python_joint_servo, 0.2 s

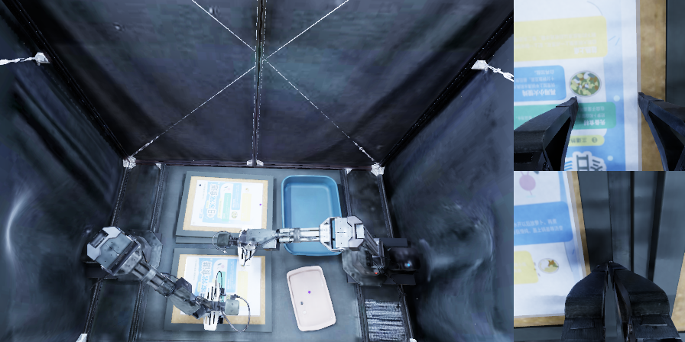R joints -3 30 -5 0 56 0, 27 32 27, 1 14 -99, 100 -6 0, 0. L joints -33 13 30 28 32 -55, -181 103 25, 4 -38 -92, -100 1 -5, 64. Camera -211 11 1238, 44 -2 -90, 2 -100 3
right.servo_j([-0.056, 0.520, -0.084, 0.000, 0.971, -0.004])
right.gripper.move(0.000)
left.servo_j([-0.574, 0.228, 0.529, 0.496, 0.554, -0.965])
left.gripper.move(0.064)

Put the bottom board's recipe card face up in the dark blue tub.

right.servo_j([-0.046, 0.534, -0.065, -0.004, 0.965, 0.009])
left.servo_j([-0.542, 0.219, 0.544, 0.489, 0.564, -0.945])
